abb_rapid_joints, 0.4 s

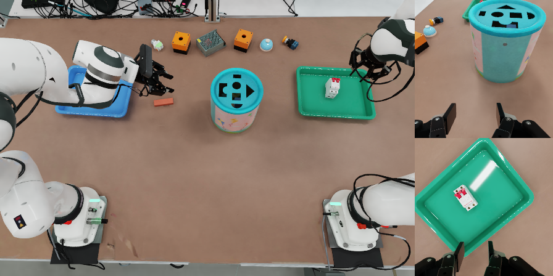R joints 16 -15 -17 -139 -5 125 47, 452 -529 243, 0 0 -100, -69 -72 0, 38. L joints -57 6 29 -137 -85 140 126, 461 173 174, 9 -73 -68, -99 -11 -2, 61. Camera -98 3 1024, 36 2 -93, 1 -100 -2
T_ROB_R: MoveAbsJ [16.1,-14.8,-16.7,-138.8,-4.7,125.2,46.8], vmax, fine, tool0;
T_ROB_R: g_MoveTo 38.2;
T_ROB_L: MoveAbsJ [-57.1,6.4,28.5,-136.5,-85.1,140.5,126.1], vmax, fine, tool0;
T_ROB_L: g_MoveTo 60.9;

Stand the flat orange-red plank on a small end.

T_ROB_R: g_MoveTo 38.6;
T_ROB_L: MoveAbsJ [-54.1,7.5,31.3,-140.8,-82.5,140.5,130.1], vmax, fine, tool0;
T_ROB_L: g_MoveTo 60.3;
